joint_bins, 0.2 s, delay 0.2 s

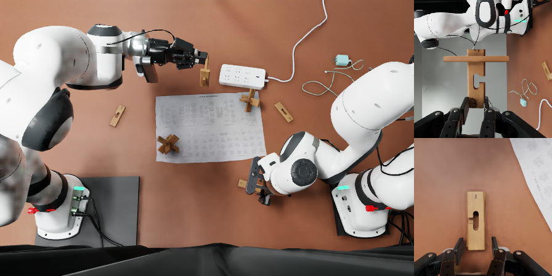R joints 32 12 40 -161 -79 172 75, 18 -183 23, 5 13 -99, 96 -27 1, 48. L joints 87 -23 -116 -134 -119 85 -130, 374 28 312, -17 -99 0, 1 0 -100, 27. Camera -165 29 1102, 33 -1 -94, -1 -100 1

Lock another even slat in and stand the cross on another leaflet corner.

128 127 128 128 129 128 128 140 128 128 128 128 128 128 128 0
